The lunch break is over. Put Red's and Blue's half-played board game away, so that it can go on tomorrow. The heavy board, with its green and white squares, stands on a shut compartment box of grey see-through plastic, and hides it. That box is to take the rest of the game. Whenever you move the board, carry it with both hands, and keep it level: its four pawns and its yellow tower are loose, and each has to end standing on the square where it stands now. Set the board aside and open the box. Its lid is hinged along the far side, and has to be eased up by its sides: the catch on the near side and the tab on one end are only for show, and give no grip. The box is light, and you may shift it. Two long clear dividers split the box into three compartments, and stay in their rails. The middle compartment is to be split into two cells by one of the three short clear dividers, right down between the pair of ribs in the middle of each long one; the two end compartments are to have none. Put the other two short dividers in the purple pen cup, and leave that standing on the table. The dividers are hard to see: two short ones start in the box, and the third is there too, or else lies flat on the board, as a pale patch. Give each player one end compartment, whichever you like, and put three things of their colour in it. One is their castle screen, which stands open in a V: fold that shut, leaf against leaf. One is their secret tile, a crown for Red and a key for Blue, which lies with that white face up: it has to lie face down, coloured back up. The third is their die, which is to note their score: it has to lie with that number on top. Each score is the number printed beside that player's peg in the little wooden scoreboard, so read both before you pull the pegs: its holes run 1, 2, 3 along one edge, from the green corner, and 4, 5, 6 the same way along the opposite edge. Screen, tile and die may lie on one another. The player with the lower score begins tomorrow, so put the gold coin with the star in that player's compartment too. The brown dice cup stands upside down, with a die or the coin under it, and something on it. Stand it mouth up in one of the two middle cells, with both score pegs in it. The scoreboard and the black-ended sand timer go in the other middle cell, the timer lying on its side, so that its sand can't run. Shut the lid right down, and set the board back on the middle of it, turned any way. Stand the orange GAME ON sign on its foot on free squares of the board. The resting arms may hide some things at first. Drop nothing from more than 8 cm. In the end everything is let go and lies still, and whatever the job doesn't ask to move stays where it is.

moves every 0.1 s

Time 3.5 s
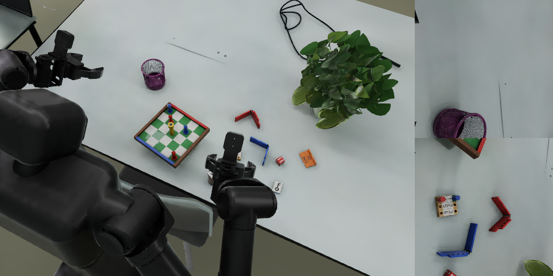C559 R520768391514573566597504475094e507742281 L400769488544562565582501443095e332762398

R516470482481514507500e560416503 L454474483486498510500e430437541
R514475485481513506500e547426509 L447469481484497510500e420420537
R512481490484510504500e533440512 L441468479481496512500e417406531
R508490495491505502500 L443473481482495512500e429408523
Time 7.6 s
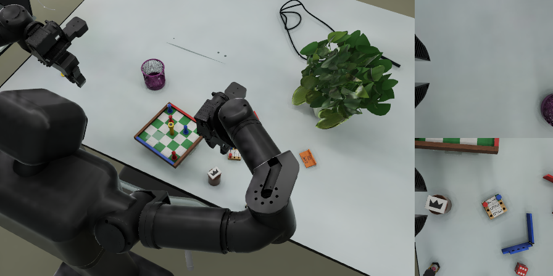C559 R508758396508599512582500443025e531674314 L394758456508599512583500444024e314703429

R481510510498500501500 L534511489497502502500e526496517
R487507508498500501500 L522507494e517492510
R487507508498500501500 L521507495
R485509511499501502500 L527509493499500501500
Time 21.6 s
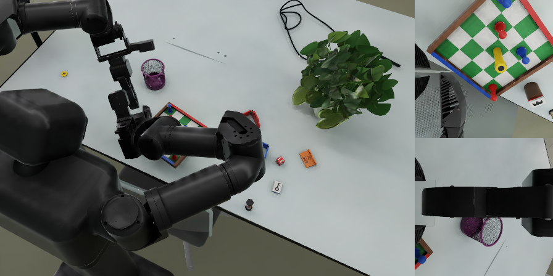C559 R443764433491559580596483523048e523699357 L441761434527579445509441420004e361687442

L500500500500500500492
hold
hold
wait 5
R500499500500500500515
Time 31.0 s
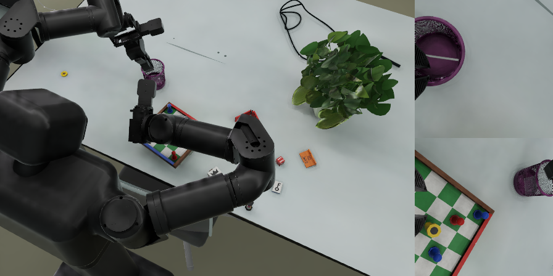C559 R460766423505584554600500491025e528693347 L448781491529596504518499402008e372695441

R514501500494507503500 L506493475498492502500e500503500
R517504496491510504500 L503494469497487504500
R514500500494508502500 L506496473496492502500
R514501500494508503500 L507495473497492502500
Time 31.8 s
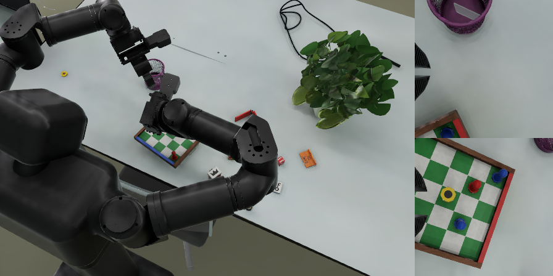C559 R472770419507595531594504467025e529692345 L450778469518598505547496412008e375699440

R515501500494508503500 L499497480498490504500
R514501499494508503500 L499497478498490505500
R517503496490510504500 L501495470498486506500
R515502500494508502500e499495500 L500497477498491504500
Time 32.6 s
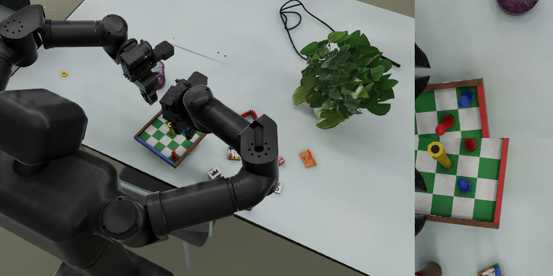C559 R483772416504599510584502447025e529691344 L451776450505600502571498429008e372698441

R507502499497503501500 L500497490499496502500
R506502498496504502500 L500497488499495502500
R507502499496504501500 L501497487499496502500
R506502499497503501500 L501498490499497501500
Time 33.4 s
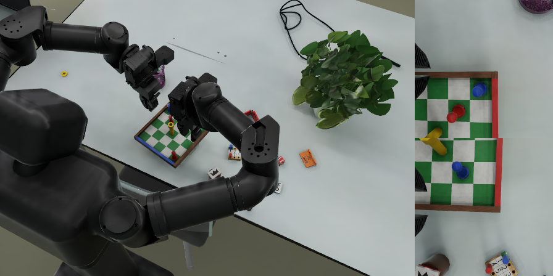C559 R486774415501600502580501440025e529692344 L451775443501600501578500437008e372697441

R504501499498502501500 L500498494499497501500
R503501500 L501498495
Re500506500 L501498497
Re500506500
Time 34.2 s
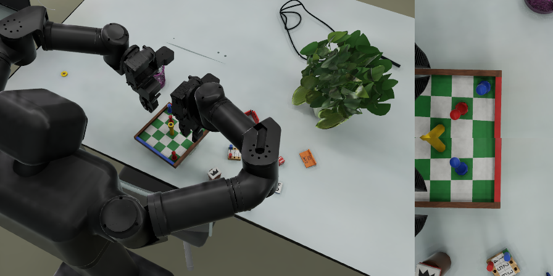C559 R487774415500600500579500439025e529693344 L452775442500600500579500439008e372697441

hold
hold
R500513500 L500513500500500500516
R500523500 L500523500500500500516
R498526498498501500500 L499527499499500501512
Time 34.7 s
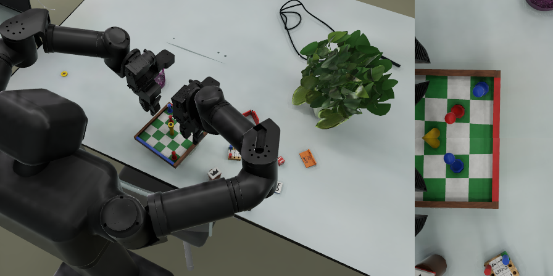C559 R488779415500600501579500439025e529695345 L452780442500600500579500438020e372699441

R499515499 L499516499499500500505
R499512499 L499513499
R500513500 L500514500
R499514499 L499514499
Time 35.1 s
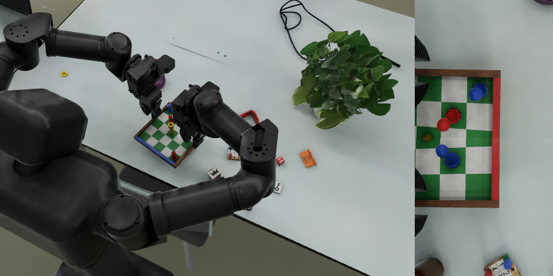C559 R488785415500600500579500438025e529697346 L452785442500600500579500438023e373702441

R499511499 L499512499
R499509499e500510499 L500510500
R499508500e500510499 L500509500
R499507500 L500508499
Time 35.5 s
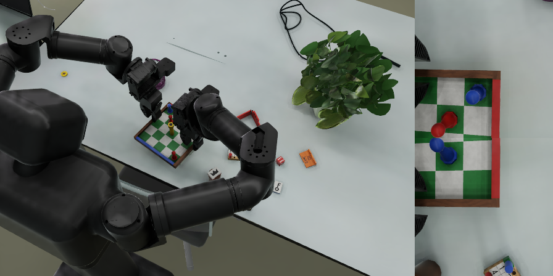C559 R488788415501600500579499438025e529700346 L452788442500600500579500438023e373703441

R499506500 L500508499
R498506500 L500508499
R499505500 L500506500
R499503500 L500504500e500508499
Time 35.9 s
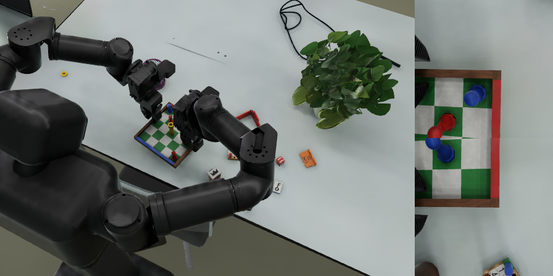C559 R488790415500600500579500438025e528701346 L452790442500600500579500438023e373704440

Le499507500
hold
hold
hold
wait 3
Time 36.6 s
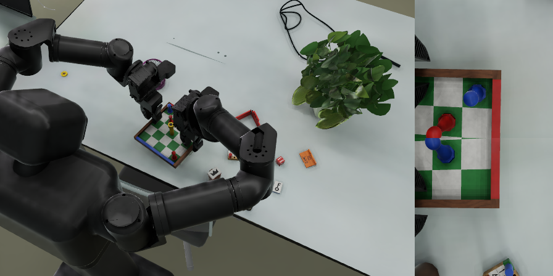C559 R487790415500600500579500438025e528701347 L452791442500600500579499438023e373706440

R500500500500500500475 L500500500500500500476
R500500500500500500475 L500500500500500500476
R500500500500500500483 L500500500500500500484
R500500500500500500492 L500500500500500500491
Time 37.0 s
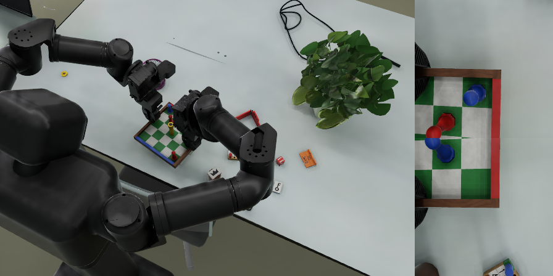C559 R487790415500600500579499438009e528701347 L452791442500600500579499438009e373706440

R500500500500500500492 L500500500500500500491
R500500500500500500492 L500500500500500500491
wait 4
R500496500 L500496500
R500492500 L500492500
R498490502 L498490502
R497490504 L496489504
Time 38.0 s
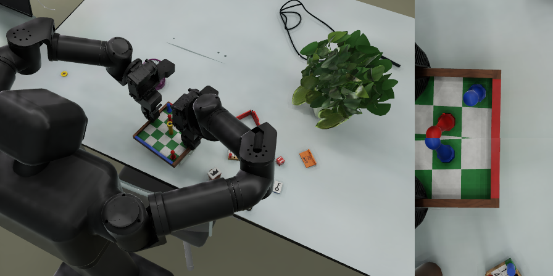C559 R486788415500600499579499438009e528701347 L451789442500600499579499438009e372705441

R493493506 L492493506
R490496508 L490496507
R487497510 L486497509
R484497510 L484497510
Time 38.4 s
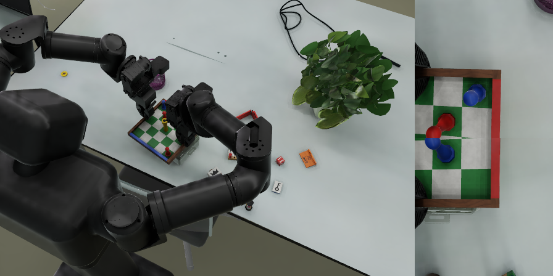C559 R481787417500600499579499438009e526701351 L446788444500600499579499439009e368704442

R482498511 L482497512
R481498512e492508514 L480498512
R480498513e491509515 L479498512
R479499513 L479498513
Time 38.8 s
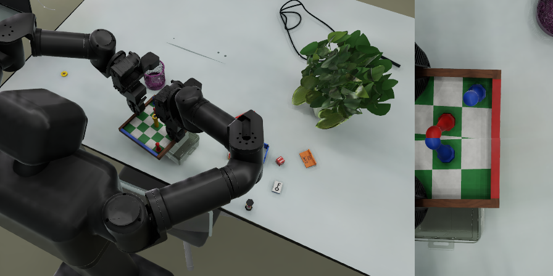C559 R473787422500600499579499438009e523703357 L437788449500600499579499439009e360704442

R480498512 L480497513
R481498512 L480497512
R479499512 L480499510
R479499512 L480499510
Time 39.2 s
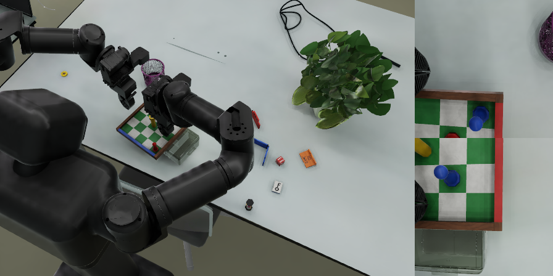C559 R464787427500600500579499438000e518704363 L429788454500600500579500439000e354703442

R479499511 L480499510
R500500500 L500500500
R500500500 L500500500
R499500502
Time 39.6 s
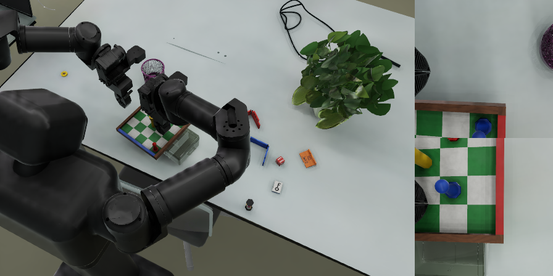C559 R462787428500600500579499438000e516704366 L426788455500600500579500438000e352703442

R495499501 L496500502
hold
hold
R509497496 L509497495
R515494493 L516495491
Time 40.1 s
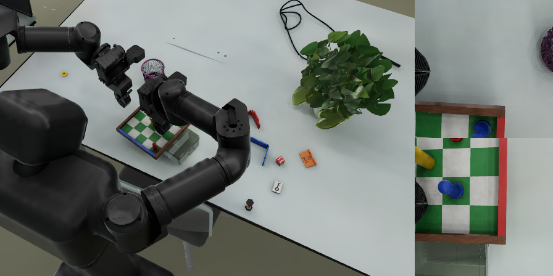C559 R463787427500600499579499438000e517704365 L427787455500600500579500439000e352703442

R516494493 L517494489
R508496496 L510496494
R507497496 L509497495
R507496495e506504491 L509497495
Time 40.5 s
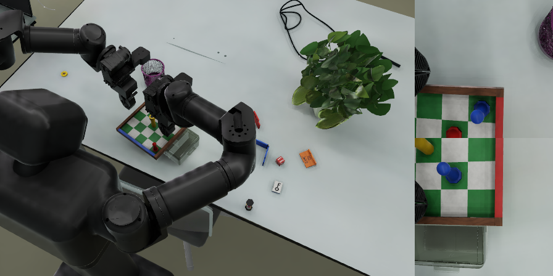C559 R467785425500600500578499438000e520703362 L431786452500600500579500439000e355702443

R508496496e506505491 L509496495
R505497497 L508496496
R505498497 L508496496
R505498497 L507497496
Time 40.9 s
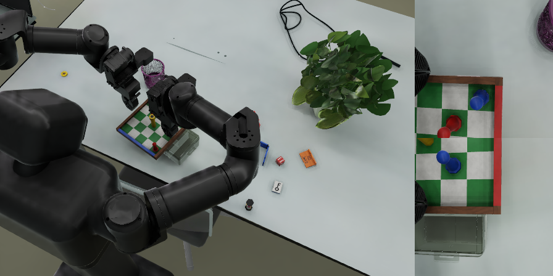C559 R469785423500600499578499438000e521704359 L434785451500600500579500439000e357702443

R505497498 L507497496
R506497498 L507497496e507493500
R504497499 L505497497e506493500
R501498500 L501498499
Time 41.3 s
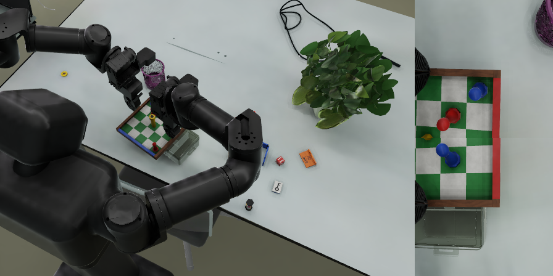C559 R471784423500600499578499438000e522704358 L435785450500600500579500439000e358700443

hold
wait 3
R500499500501500500524 L501500499500500500524
R500500500500500500524 L501500500500500500524
R501500501500501500520 L501500500500501500520
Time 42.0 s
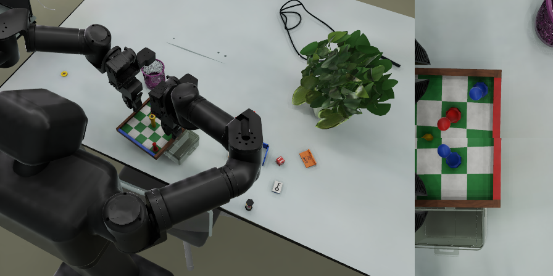C559 R471784423500600500578500438019e522704357 L436785450500600500579500438018e359700443

R501500501500501500508 L501500500500501500508
hold
hold
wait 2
R500505500 L500505500
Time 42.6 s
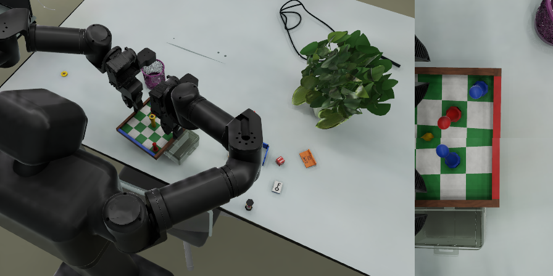C559 R471784423500600500578500438023e522704357 L436785450500600500578500438023e359700443

R500509500 L500509500
R500510499 L499511499
R500507499 L499507499
R500506500 L499505499
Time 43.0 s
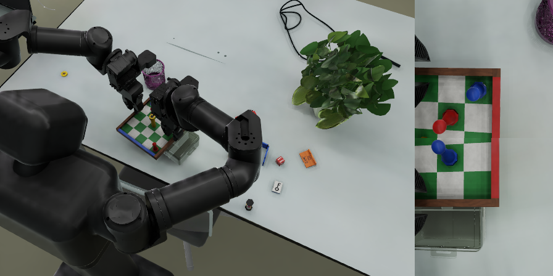C559 R471786423500600500578500437023e522705358 L436787450500600500578500438023e359701443

R499507500 L500506499
R499508499 L500508499
R500508499 L499508499
R500508499 L499508499
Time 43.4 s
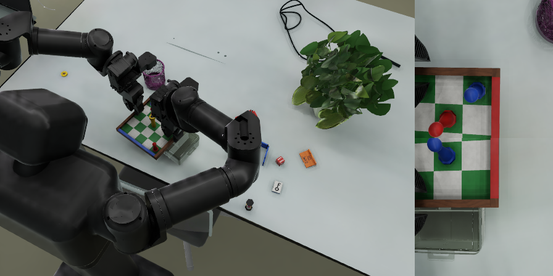C559 R471789423500600500578500437023e522706358 L436790450501600500578500438023e360702442

R500505499 L499505499
R500503499 L500503498
L500502499
L500502499
hold
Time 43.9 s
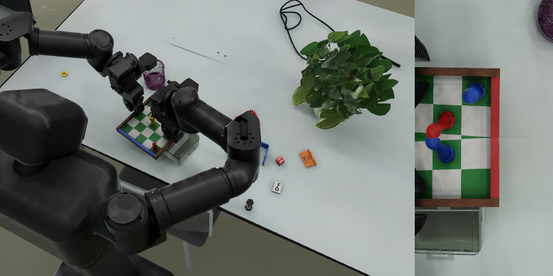C559 R471790423500600500578500437023e522707358 L436790450500600500578500438023e360703442

L499501499
L499501499
L499501499
L499501499
L499501499
L499501499
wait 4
R500500500500499500477 L500500500500500501477
R500500500500499500477 L500500500500500501477
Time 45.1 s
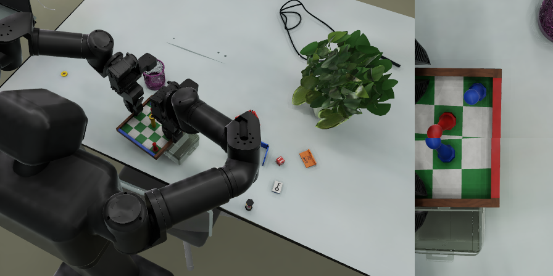C559 R471790423500600500578500438013e522707358 L435791450500600500578500438013e360703442

R500499501501500500484 L501500500500500500484
R500499501501500500492 L501500500500500500491
R500499501500500500492 L501500500500500500491
R500499501500500500492 L501500500500500500491
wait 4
R500497501 L501498500
R500494500 L501495500
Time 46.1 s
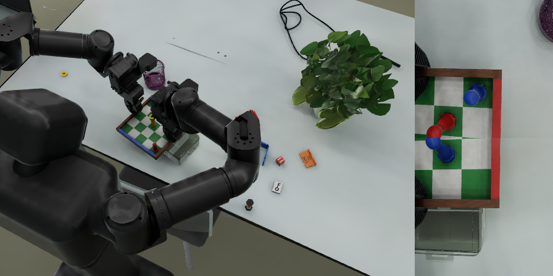C559 R471790422500600500579500438009e522707358 L435791450499600499579500438009e360703442

R500495501 L501495500
R500496502 L501496501
R500497502 L501497501
R500497502 L501497501
R500497502 L501497501
R500497502 L501497501
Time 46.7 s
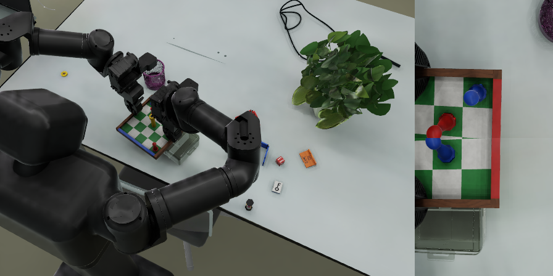C559 R471789423500600500578500438009e522706358 L435790450499600500579500438009e360703442

R500497501 L501498500
hold
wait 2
R500497501 L500498500
R500496501 L500497500
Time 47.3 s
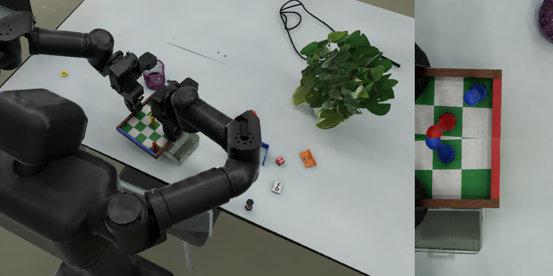C559 R471789423501600500579499438009e522706358 L436789450499600500579500438009e360702442

R497495502 L498495501
R494494503 L495494502
R490496506 L491496505
R488498507 L489498506
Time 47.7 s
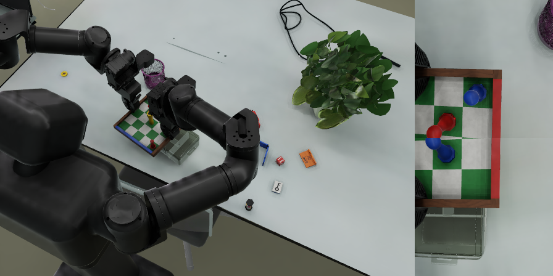C559 R469787424500600500578500438009e521706360 L433787451499600500579500438009e357701443

R485499509 L485500508
R482500510 L482500509
R479500511 L480501511
R478501512 L479501511
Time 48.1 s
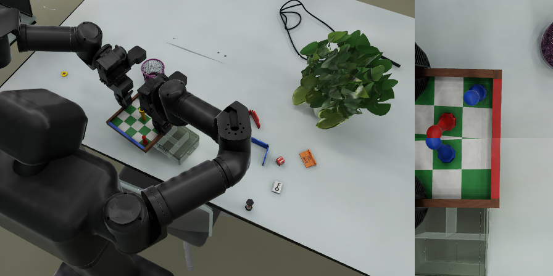C559 R461787428501600500578499438009e516706366 L426787455500600500578500438009e352701442

R478501513 L478501511
R478500513 L478500511
R478500512 L478500511
R478500512e483510514 L478501512
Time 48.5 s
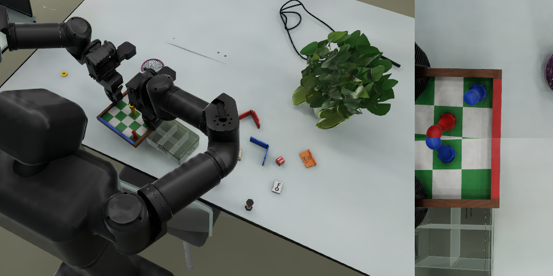C559 R452787433501600500579499438009e509707372 L417787460500600500578500438009e345701442

R478501512e483511513 L478501512
R477501513 L477500512e484505497
R479510512 L479510511e486510497
R481521511 L481521509
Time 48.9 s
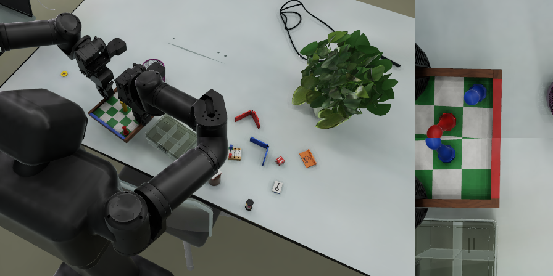C559 R444789438501600500579500438009e502711377 L408789465500600501578501438009e340702441

R483527508 L483527506
R487524506 L486525505
R493516503e491516501 L492516502
R495514502e493516499 L495514501
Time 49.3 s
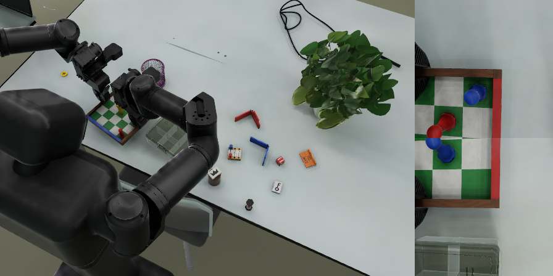C559 R439797440500600500579500438009e497716380 L404797467500600500578500438009e339706440

R496515502 L496515501
R496515501 L496515500
R498512501 L497512500
R498510501 L498510500
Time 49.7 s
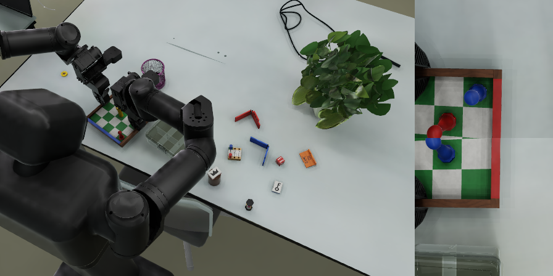C559 R438801441500600500579500438009e494719380 L402802468500600500578500438009e339708440

R499508500 L499509499
R500508500 L500508499
R500507500 L500507499
R500507500e498509498 L500507499
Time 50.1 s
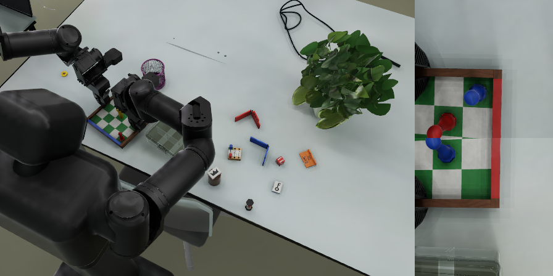C559 R438804441500600500579500438009e494721380 L402804468500600500579500438009e340709440

R500508500e498509497 L500508498
R500506499 L500506498
R500503499 L500504498
L500502499
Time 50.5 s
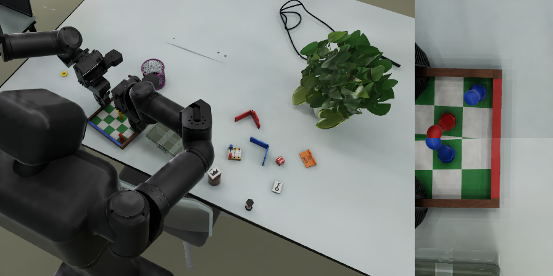C559 R438805441500600500579500438009e493723380 L402806468500600500579500438009e340710440

L500502499
L500502499
L500502499
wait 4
R500502500 L500502499
R500503500 L500503499
R500502500 L500503499
L500502499
L500502499
L500502499
L500502499
L500502499
L500502499
L500502499
R500502500500500500514 L500502499500499500514
R500502500500500500510 L500502499500499500509
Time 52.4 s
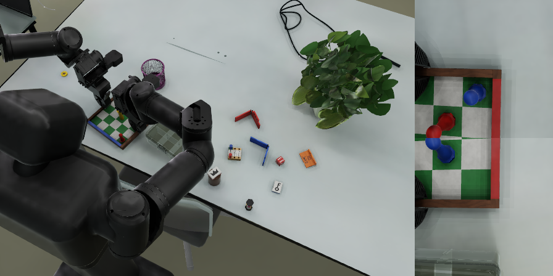C559 R438806441500600500579500438013e493723379 L402806468500600500579500438013e340710440

R500502500500500500508 L499502499500500500507
R500502498
R500501498
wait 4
R501490499 L499489500
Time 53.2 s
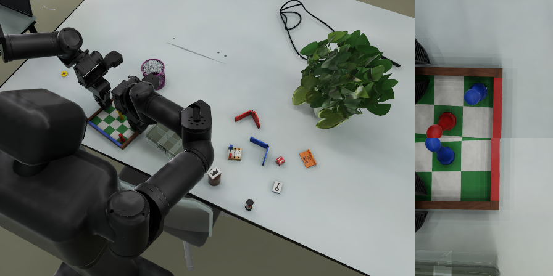C559 R438805441500600500579500438018e494722379 L402806467500600500579500438017e339710440

R501479499 L500478500
R501467503504494499500 L506474499504506496500
R500463503508487498500 L510476496507513493500
R503465499509484497500 L513476492508516491500
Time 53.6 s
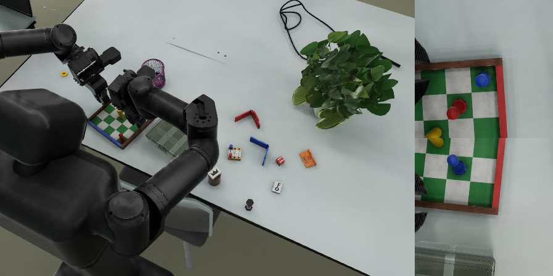C559 R438794441502600507585502448018e498717379 L404798466506600506571500429017e334707439

R506469496509485497500 L514475492508516491500
R514478491509485498500 L514477491508516491500
R518485486509485498500e529475483 L515480490508516491500
R525494480509485497500e532476478 L515483489508516492500
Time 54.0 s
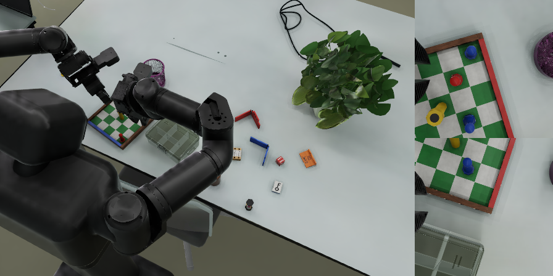C559 R444786437502598521595505468018e508709373 L409790463520597515553502415017e327705436

R528497478509484496500 L516487487508516492500
R518501484504491498500 L510493491504509495500
R516500485504491499500 L511495489504509495500
R522499481507487498500 L516495488507513493500
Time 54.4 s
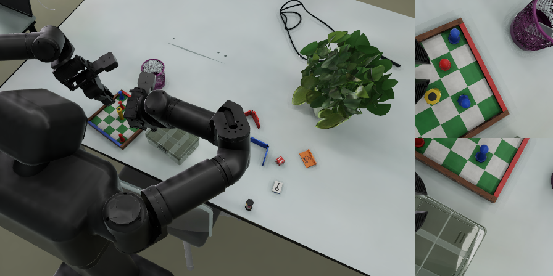C559 R452785430501595530599504486018e517705364 L415787459531593519538506408017e323705434

R518500485504492498500 L511497489504509495500
R516500484505491498500 L511499488504509495500
R522499482508487498500 L517499488507513493500
R518500484504492499500 L512499487504509496500
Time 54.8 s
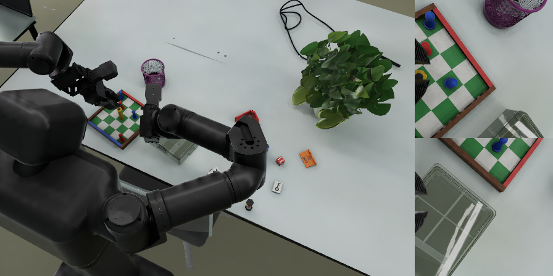C559 R461786424498592538600502500018e526704352 L420786455542589520524511403017e320707433

R516499485504492498500 L511500487504509496500e495509496
R522499482507487497500 L516500487506513493500e492510494
R518501485504492499500 L511501487503509495500
R517500484505492499500 L510501487504509496500
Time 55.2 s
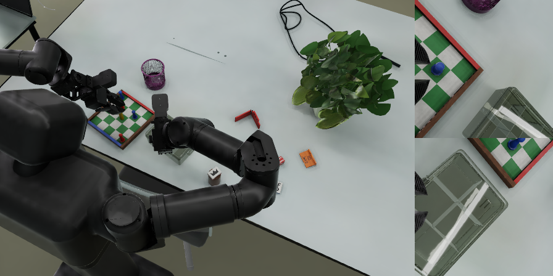C559 R468785418495589545599499514018e531702340 L425786451551584520511517402017e318709431

R522498481508487498500 L516500486507513493500
R517500484504492498500e508493470 L511501487503509496500
R516500485504492498500e505493469 L509503487503509496500
R521499482507488498500 L516502487506513494500
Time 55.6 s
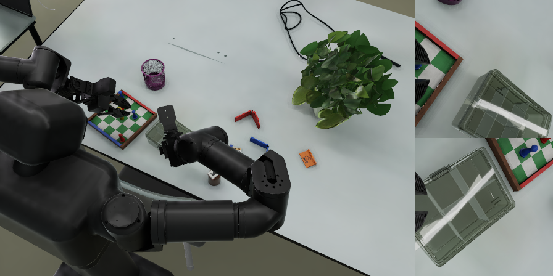C559 R475785412489585552595494530018e534700326 L431785447561577518497525403017e316711430

R519501484504493498500 L509505487503509496500
R513500487503494499500 L507505489503507496500
R514499488504491499500 L509505491504508496500
R516500486504493498500 L508507489503508497500
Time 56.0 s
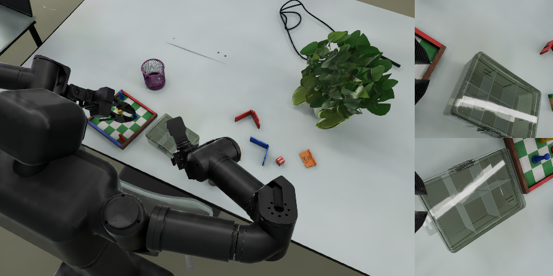C559 R482785406485582556591489540018e534700311 L435787442567572514487531406017e315713429

R512500489503495499500 L507505493503507497500
R507504492503495500500 L506505494502506497500
R506506495503495499500 L505506495502505498500
R503507494502496499500 L504506496502504498500
